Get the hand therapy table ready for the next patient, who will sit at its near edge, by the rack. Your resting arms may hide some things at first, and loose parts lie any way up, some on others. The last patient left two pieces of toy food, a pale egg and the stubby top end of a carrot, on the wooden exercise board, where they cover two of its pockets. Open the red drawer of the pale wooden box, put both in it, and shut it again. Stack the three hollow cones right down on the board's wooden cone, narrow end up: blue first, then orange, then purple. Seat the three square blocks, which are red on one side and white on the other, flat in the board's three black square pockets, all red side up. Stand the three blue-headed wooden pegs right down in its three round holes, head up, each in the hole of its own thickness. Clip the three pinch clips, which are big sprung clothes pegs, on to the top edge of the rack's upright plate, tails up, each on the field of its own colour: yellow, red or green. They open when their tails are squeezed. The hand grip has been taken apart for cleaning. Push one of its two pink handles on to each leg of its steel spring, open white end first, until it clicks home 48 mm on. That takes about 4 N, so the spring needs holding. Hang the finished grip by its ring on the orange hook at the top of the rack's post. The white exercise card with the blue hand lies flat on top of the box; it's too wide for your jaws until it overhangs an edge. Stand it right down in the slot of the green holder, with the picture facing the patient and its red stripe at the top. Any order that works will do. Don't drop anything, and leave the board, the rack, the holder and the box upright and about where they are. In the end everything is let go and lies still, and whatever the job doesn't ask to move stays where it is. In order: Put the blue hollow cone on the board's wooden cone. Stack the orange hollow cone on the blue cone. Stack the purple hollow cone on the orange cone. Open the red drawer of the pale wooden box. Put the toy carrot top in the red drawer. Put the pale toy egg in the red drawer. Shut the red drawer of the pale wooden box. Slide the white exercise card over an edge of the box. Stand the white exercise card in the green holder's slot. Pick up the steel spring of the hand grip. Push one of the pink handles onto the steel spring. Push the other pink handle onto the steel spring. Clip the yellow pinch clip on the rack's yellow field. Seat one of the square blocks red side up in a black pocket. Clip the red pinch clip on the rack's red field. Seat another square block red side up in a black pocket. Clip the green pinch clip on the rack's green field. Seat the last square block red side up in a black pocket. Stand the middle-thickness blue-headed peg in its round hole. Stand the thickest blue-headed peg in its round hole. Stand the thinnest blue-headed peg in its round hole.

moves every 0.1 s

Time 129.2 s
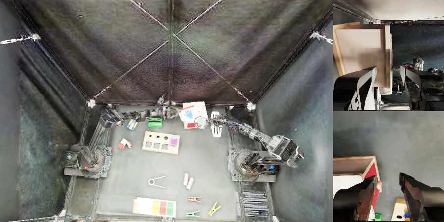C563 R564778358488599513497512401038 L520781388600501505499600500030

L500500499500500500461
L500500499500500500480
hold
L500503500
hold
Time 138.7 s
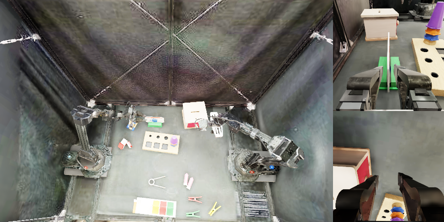C563 R563776354483598504514506401033 L462791382597525495505500600018

R481494472493481508500 L479494500
R478498467493481507500 L473490502
R483499475495487505500 L481490500
R483502473495488504500 L492479497503500501533
R482505468494487504500 L500468492506500503533
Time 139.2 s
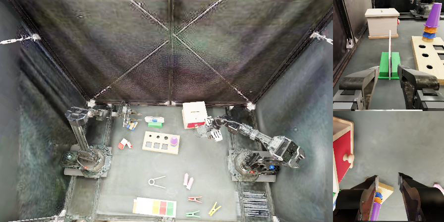C563 R555775344474596491536501407033 L453787383596526497503499600039

R482506466494486504500 L503466491507500503520
R481508465494486504500 L505472484504498506500
R480509464494487504500 L506477479501496509500
R480510462494486504500 L507478476500495511500
R480510461494486504500 L509481470500496510500
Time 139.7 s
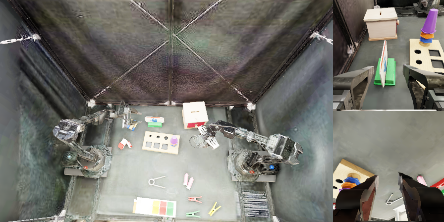C563 R546778330471593478555497416033 L455776376592538504497496600050

R480511461494486504500 L509484464501497509500
R480511461494486504500 L510485462501497508500
R480512461494486504500 L510487461500499506500
R481513461494486503500 L510490459500501504500
R481511462494486504500 L509493460500501504500
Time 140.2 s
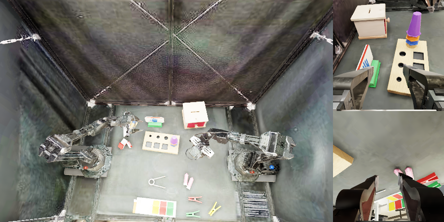C563 R537783314472589465572495430033 L458771359588548507495495600050

R480510463494486505500 L509495459500502503500
R479509465495487505500 L510495459499503502500
R480509467495487504500 L509497460499504502500
R482508469495486505500 L510499460498505502500
R483508471494486505500 L510500460498505503500
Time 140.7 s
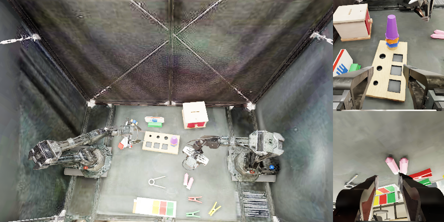C563 R529788300476585453585495447033 L462769342586551502500496600050

R484509472494487505500 L510501459498506503500
R487509475494487505500 L510502458498506503500
R489508477494486505500 L510503458498506503500
R491508479494486504500 L509503458498507503500
R494508483494486504500 L509504459497506503500
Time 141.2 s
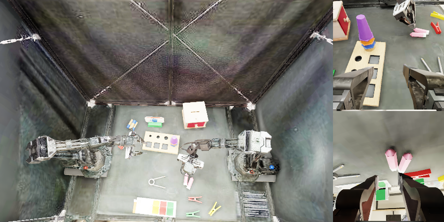C563 R524793292481579442594498467033 L466770323584554492509500600050

R497508487494486505500 L510505460497506504500
R498509489494487505500 L510507460497505504500
R500509492496492503500 L512507460498504505500
R502511497498497501500 L514506460498503505500
R503511499 L514505461499504504500
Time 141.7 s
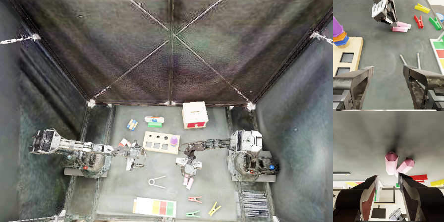C563 R523798289486575436598501480033 L468776305578561484515507599050

R503509499 L514508462500502504500
R504507498 L514510463501500504500
R505506498 L514511462501499504500
R505503499 L513516465501496503500
R504501498 L512521467502492503500
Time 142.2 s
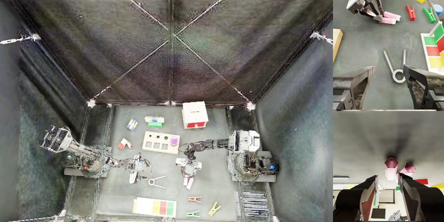C563 R523801289486575436598502480033 L470784290573568487511508599050

R503500498 L512520469504492502500
R503500498 L509522477505495502500
R503500499 L506523486504496503500
R503500499 L506521492504497503500
L505516492504498502500
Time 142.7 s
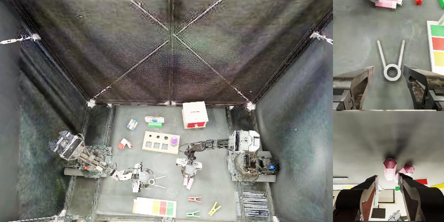C563 R524801288486575435598501480033 L471796284568573497503501600050

L505510491
L505507493
L504506496
L504505497
L501506497
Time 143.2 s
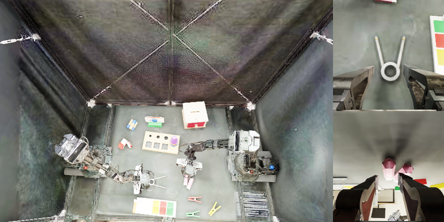C563 R524801288486575435598501480033 L471800283568574498501501600050

L500506498
L500507498
L499507498
L500504498
L501501498
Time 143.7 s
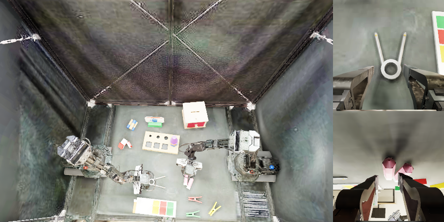C563 R524801288486575435598501480033 L471803283568573498501501600050

L501499497
L501499498
L501499498
L501499498
hold
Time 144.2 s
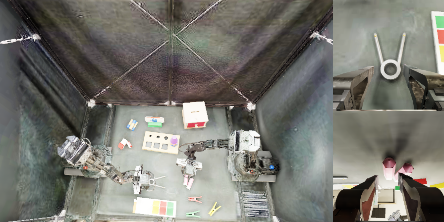C563 R524801288486575435598501480033 L471803283568573498502500600050

hold
hold
hold
hold
L500503499
L500506499501500501500
